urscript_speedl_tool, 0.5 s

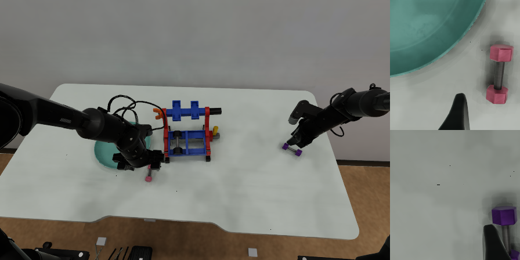R 334 583 377, -24 96 16, 61 3 79, 34. L -154 588 277, 5 99 9, 100 -4 -3, 72. Camera 658, 0 82 58, 100 0 0

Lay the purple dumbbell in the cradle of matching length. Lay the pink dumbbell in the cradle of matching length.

speedl(in_tool([-0.015, 0.005, 0.002, -0.02, 0.00, -0.14]), a=5) # right
rq_move(166) # right
speedl(in_tool([-0.007, 0.001, 0.007, 0.06, 0.03, 0.06]), a=5) # left
rq_move(71) # left
